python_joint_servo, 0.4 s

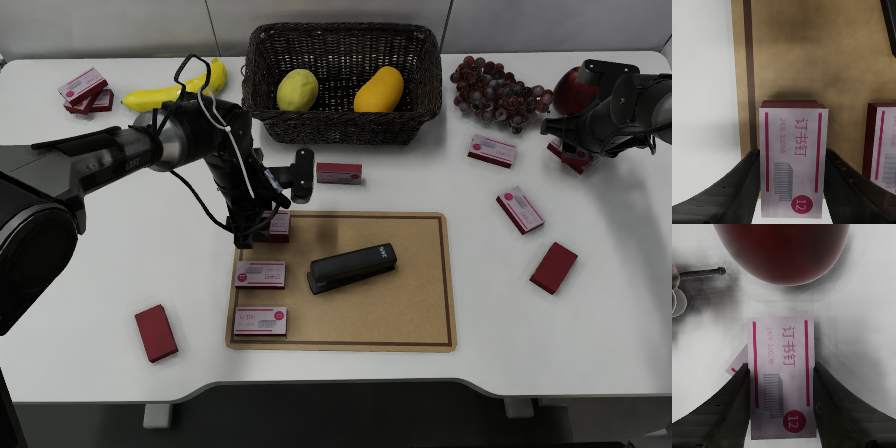R joints -5 124 -81 -4 29 8, 482 -366 28, 37 -6 -93, -17 -99 0, 36. L joints -25 118 -76 -5 49 72, 342 106 37, -2 -13 -99, -100 2 2, 36. Camera 2 -2 699, 45 1 -89, 1 -100 -1
right.servo_j([-0.090, 2.166, -1.422, -0.074, 0.499, 0.141])
right.gripper.move(0.036)
left.servo_j([-0.441, 2.052, -1.333, -0.081, 0.859, 1.255])
left.gripper.move(0.036)

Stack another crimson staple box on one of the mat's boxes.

right.servo_j([-0.089, 2.169, -1.431, -0.076, 0.500, 0.143])
right.gripper.move(0.024)
left.servo_j([-0.441, 2.048, -1.316, -0.078, 0.831, 1.239])
left.gripper.move(0.024)
